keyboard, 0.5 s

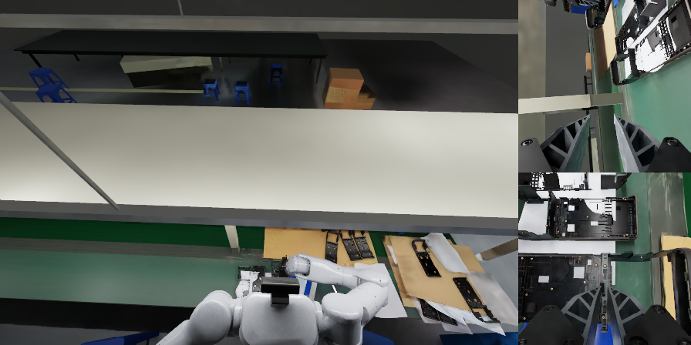R 115 1244 297, -34 94 8, 6 -6 100, 5. L -214 1203 165, 43 21 88, -10 98 -18, 24. Camera 1340, 0 76 65, 100 0 0

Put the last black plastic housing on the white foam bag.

R> a18 f23 s17 x5
